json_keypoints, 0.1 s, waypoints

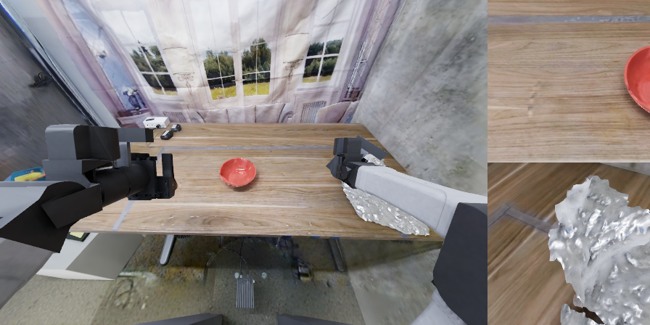R 492 -364 104, 53 -69 -49, -82 -56 -10, 67. L 339 253 236, 76 2 -65, 1 -100 -2, 74. Camera 109 24 575, 69 2 -73, 1 -100 -1
{"right": {"points": [428.0, -281.0, 163.0, 527.7, -339.1, 108.5, 456.2, -388.1, 99.5]}, "left": {"points": [247.5, 250.6, 313.9, 339.6, 206.0, 235.7, 338.7, 299.6, 237.2]}}

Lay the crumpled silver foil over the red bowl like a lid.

{"right": {"points": [427.5, -284.4, 152.2, 524.3, -344.1, 94.5, 452.4, -391.5, 87.6]}, "left": {"points": [247.5, 250.6, 313.9, 339.6, 206.0, 235.6, 338.6, 299.6, 237.1]}}
